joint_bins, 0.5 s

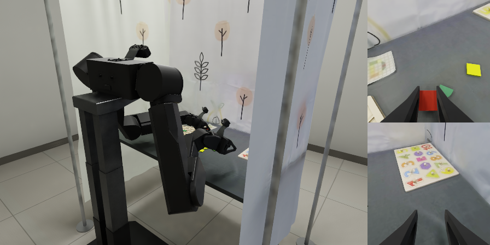R joints 13 25 21 -125 -1 -53 48, 332 -300 114, 82 -34 -45, -39 -92 0, 38. L joints 30 -2 -31 68 12 -3 -36, 591 2 47, 75 -38 -54, -50 -86 -10, 23. Camera -559 -776 589, 72 60 -34, 64 -77 0

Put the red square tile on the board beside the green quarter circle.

128 128 128 128 128 128 128 98 114 137 139 137 98 188 127 44
